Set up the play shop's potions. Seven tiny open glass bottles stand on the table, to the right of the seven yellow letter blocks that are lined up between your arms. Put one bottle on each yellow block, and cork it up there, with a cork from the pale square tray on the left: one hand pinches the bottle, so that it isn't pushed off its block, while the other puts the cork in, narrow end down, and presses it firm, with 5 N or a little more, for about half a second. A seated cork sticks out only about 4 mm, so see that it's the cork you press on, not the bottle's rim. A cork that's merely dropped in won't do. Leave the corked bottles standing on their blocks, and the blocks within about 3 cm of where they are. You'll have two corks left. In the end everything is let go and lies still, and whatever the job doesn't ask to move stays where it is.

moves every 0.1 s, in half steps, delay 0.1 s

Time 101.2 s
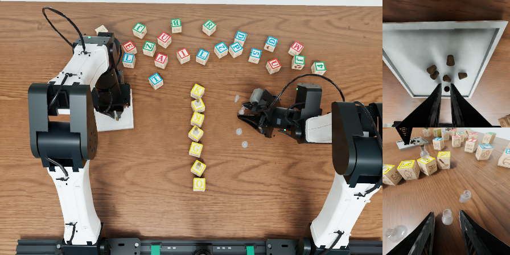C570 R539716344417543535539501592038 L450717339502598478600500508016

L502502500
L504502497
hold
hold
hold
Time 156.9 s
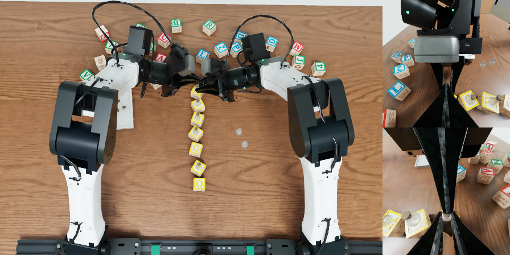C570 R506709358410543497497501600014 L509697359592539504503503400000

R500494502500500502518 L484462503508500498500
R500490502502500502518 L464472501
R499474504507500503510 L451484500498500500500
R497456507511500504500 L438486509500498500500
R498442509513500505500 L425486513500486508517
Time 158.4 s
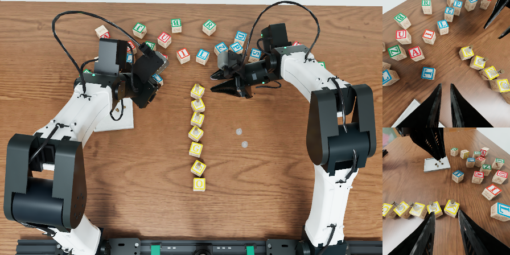C570 R520696355411545498500505600040 L477698351539583539577493437016

R577510435509508506500 L409526513456388534500
R573506416509512506500 L412526518457390527500
R570502414509514506500 L416540509450392523500
R572504412507516507500 L420542506448394517500
R572508412506516507500 L422538508451394510500
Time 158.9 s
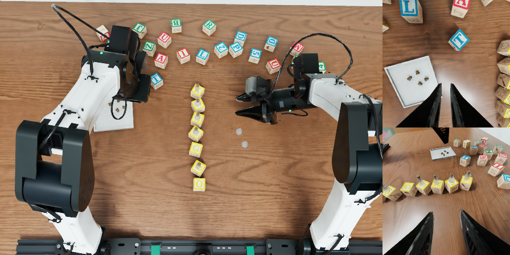C570 R536700336411545507510503599040 L465702348507598516600494495016

R572510414506516507500 L418536509454392503500
R571510416509516506500 L420538506454394497500
R546520434509512506500 L431540504459402490500
R522532449511508506500 L445540499462410485500
R497534476509504504500 L466542495474438491500
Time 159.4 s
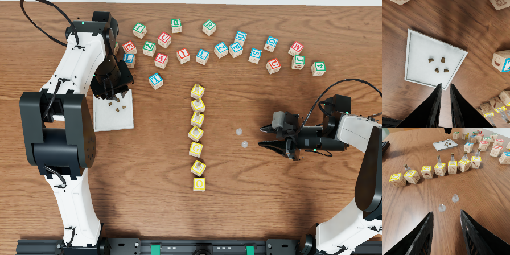C570 R548705319412545518521502598040 L451705346510599490584497555016

R484530493503502505500 L482546493485464497500
R480522504499502506500 L494546489490482500500
R478524500491502508500 L492552481490490502500
R479524496487502509500 L489550476489492504500
R480524494486502509500 L487542478489494504500
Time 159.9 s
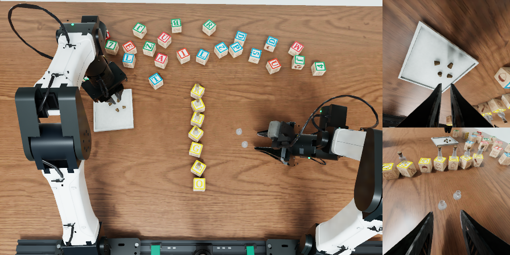C570 R546709319413545522522494597040 L451710346515598488576496565016

R486518493486502509500 L487532484489494506500
R490514492487502509500 L487526488491494506500
R493510493489500508500 L485526489491494506500
R493510493491500508500 L485526489491494506500
R493510495491500508500 L485526489491496506500
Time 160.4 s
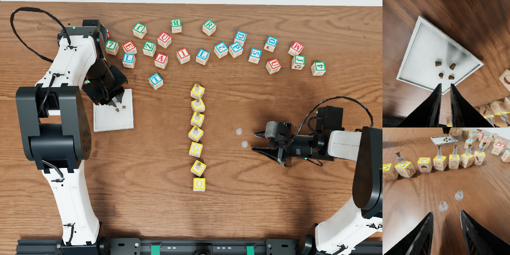C570 R546710319413544522523496597040 L451710345516598488575496566016

R493510495491500508500 L485526489491496506500
R495506497493500506500 L487526488491496506500
R496500499 L488524490493496506500
L489518494495498505500
L491508498
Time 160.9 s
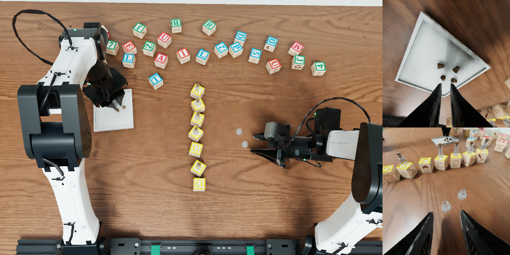C570 R545711318412543520523501597040 L450713344515598485574499567016

L494500499
L498498500
hold
hold
hold
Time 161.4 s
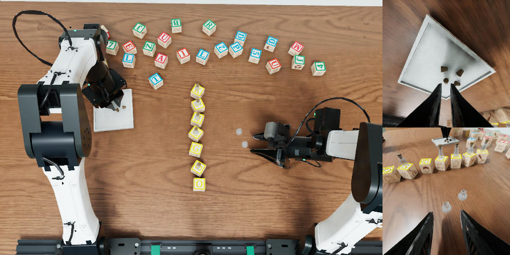C570 R545711318412542520523501597040 L449714343513598484574501567016

R495510503 L496500503
R490518502 L493502504500498498500
R489520496 L493502504
R490518490492500502500 L495506505
R488516492494502499500 L501510506
R491514494 L503510505
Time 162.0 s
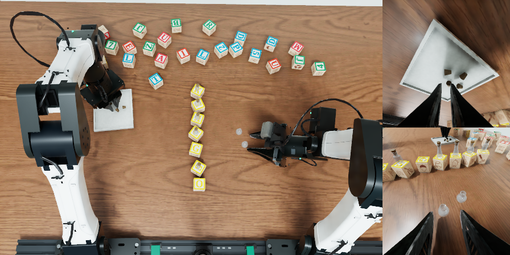C570 R542714320412542521522497597040 L448715343514598484573501568016

R488514492492502500500 L503512505
R490514492492502500500 L503512504
R490514492492502500500 L502514502
R493512493491502498500 L504512499
R496510493491502498500 L504508499
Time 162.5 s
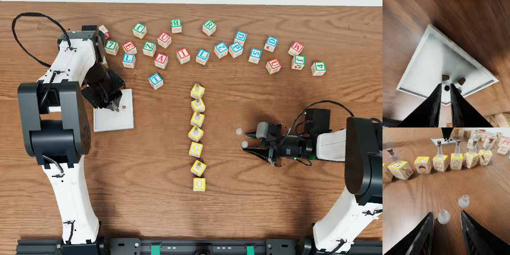C570 R540715320411541521522498598040 L448717344514598485573501568016

R499508494493502497500 L504506497
R503508495 L504506499
R503508495 L504506497
R503508495 L504504499
R503508495 L504504497
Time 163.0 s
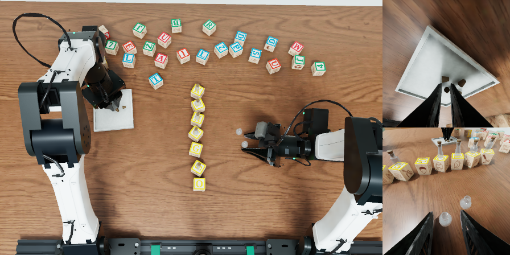C570 R539715320411541520522500598040 L448717344514598484573501568016

R503508495
R503508495
R502506498
hold
hold
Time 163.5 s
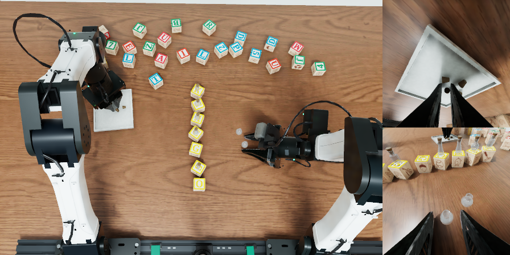C570 R540716320412542520523501597040 L448717344514598484573501568016

hold
hold
R500500500500500500473 L502500500500500500490
R500498500502500500473 L502500500500500500490
R500498500502500500487
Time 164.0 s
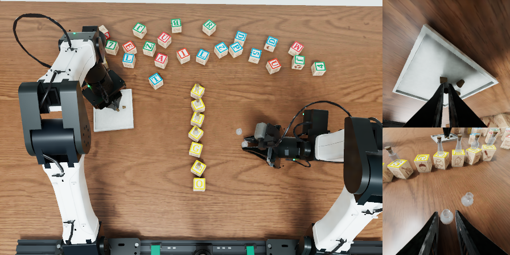C570 R540716319412543520523501597017 L448717345515598485573499569007

L497500495
L497500495
L497500496
R500498500500500500506 L497500496
L497500496
R500492500 L497494496
R500486500 L498488498
R500476502 L498480498
R501466506 L498470500
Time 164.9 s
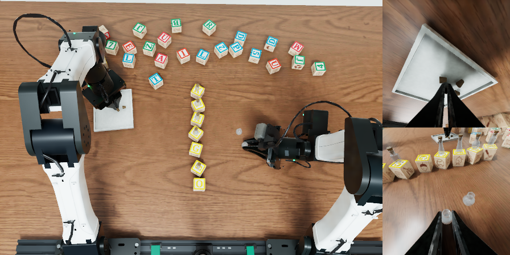C570 R540716318412543519523503597017 L448717344515598484573500569007

R500470508506500501500 L499470506
R500478512508500500500 L501472514508500500500
R500486510506500501500 L502474520510500500500
R500488510 L502474520510500500500
R500488510 L502472520510500500500
R502488510 L502472520510500500500
R500488508 L502474520510500500500
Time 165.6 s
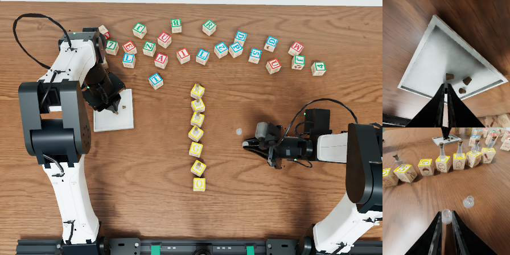C570 R540713318412543520523503597017 L448717342514597481573503568007

R502490508 L502474518510500500500
R501492506 L502474518508500498500
R501496506 L501480514506500499500
R501496504 L502490508
R501496504
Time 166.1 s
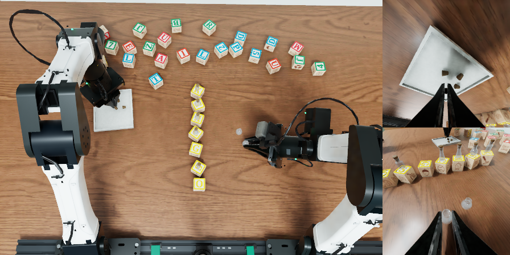C570 R540712319412543520523501597017 L448714345514598485573500568007

R501496504
R499496504
R499496504
R500496502
R500498502
hold
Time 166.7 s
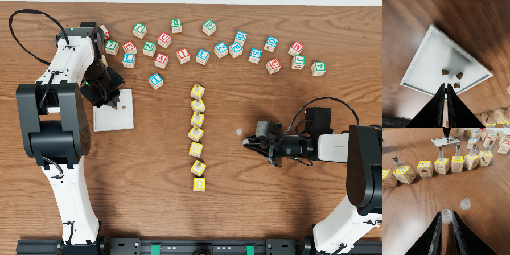C570 R540712319412542520523501597017 L448713345514598485573500568007

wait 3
R500496500 L502486500503502504500
R500490500 L502468500505502505500
R500480498 L511450485517520515500
R498470500 L523434475531538522500
R493466495 L539446451536558525500
R490468492502496500500 L542472438534570528500
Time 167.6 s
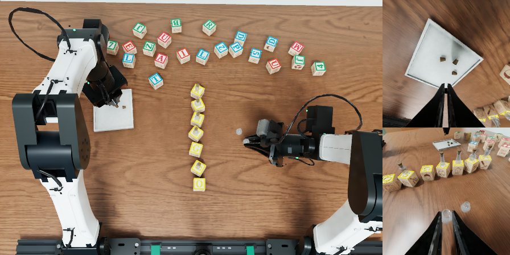C570 R540707319412542521523500597017 L452703343506600499582495557007

R481476477500494500500 L538498427532576526500
R473484469500490500500 L535508423530578525500
R467492458498488500500 L535504423533580522500
R464504446494488499500 L538502427536580517500
R462514436490488500500 L540502426537580513500
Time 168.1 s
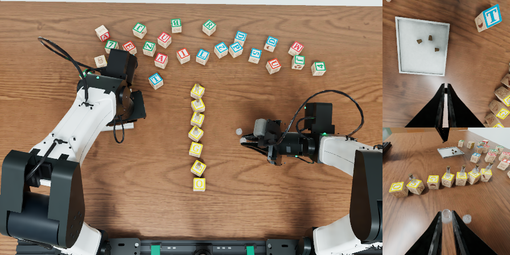C570 R535702315410542516516497599017 L464700331503596528599494509007

R465514438490490500500 L542506426535582509500
R465514440489492498500 L546510425533582503500
R466514442489492498500 L552512424532584498500
R468516441489492496500 L557512421531586492500
R470520441487492497500 L563512420530588488500
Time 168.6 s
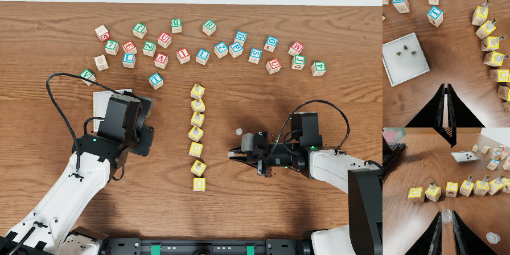C570 R526701306409540508506496600017 L473697320524583550591499459007

R472520442489492494500 L569512418529590480500
R472522444488494492500 L573512418528592476500
R475522448488496492500 L574512413523592471500
R478524451488498492500 L572508412522592467500
R481526459486500493500 L572504412519592461500
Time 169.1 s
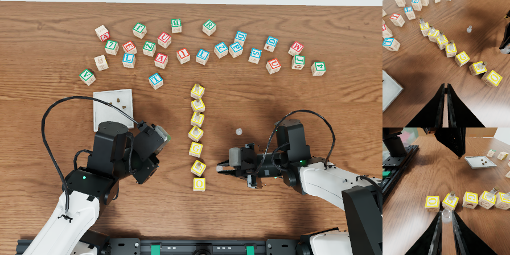C570 R519701297408539500497495600017 L486696308561567543557500418007

R482528463486500491500 L573500407515592456500
R488528472488502490500 L573504409509586455500
R491530477490504490500 L573504409505580456500
R495530485490506490500 L563508428501558467500
R497532486488506490500 L553514442498538478500
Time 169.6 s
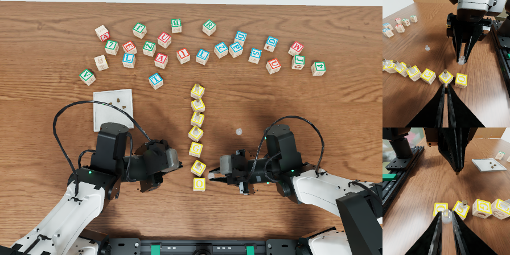C570 R514701294408539496494495600017 L500694298588546512512501401007

R502532487488508490500 L536518456493520487500
R505534485488506490500 L523526463487510495500
R507534484488506490500 L510526469483504497500
R507532486488506490500 L503526473484502499500
R507532486490506490500 L497526476484502501500
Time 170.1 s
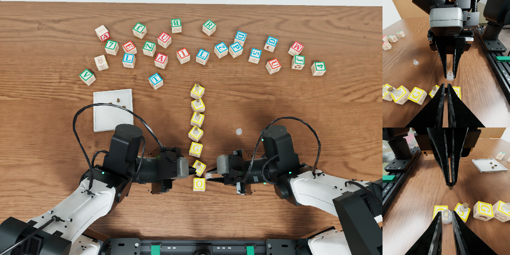C570 R513701294408539497495496600017 L506694295591540506504505400007

R507530486490506490500 L497524476486502501500
R506524491492504491500 L497522476488502500500
R505514497495504495500 L497522476488502500500
R504508497 L498518480490502500500
R502504498 L500508488494502499500
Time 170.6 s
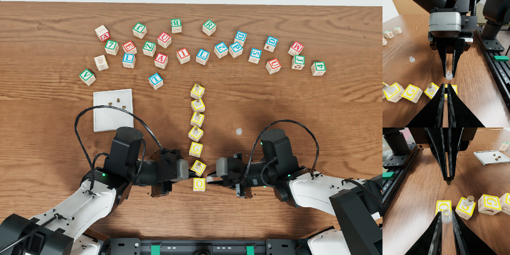C570 R514705292410543497497501600017 L506697293591541504504500400007

L501502494
hold
hold
hold
hold
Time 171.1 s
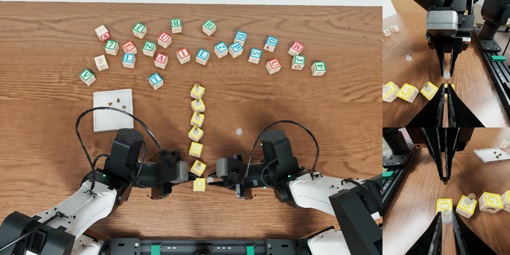C570 R514705292410543498498501600017 L506697292591540503503498400007

hold
R489502498 L500504500
R479504496 L500506500
R485508495 L500506500
R489512494493502497500 L500506498
R487512497 L500504500
R485512497 L500506500
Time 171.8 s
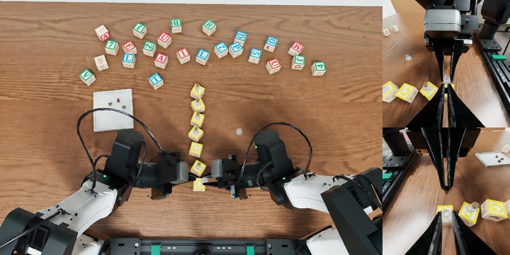C570 R510705292409541497496498600017 L506698292591540502503499400007

R493512497495504497500
R496512499495504497500 L500506500
R495514497 L500506500
R496514499 L500508498
R500516498 L500510498
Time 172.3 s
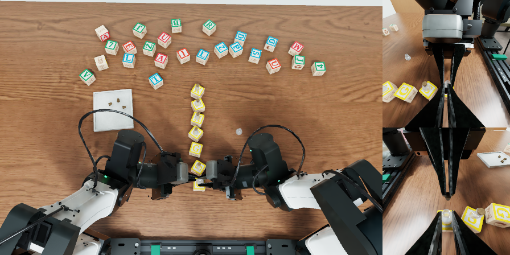C570 R508707291409541496496500600017 L506699292592540502503499400007

R502510500 L498510500
R504508499 L498508500
R502506500 L498504500
R502504500
R502504500
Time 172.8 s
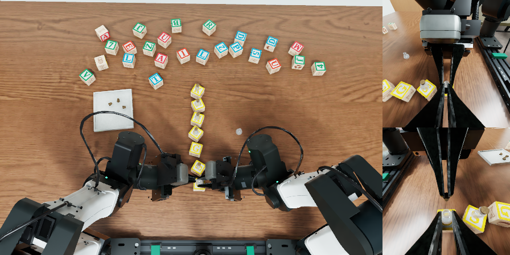C570 R508708291409542497496500600017 L506700292591540502503498400007

R502504500
hold
hold
hold
hold
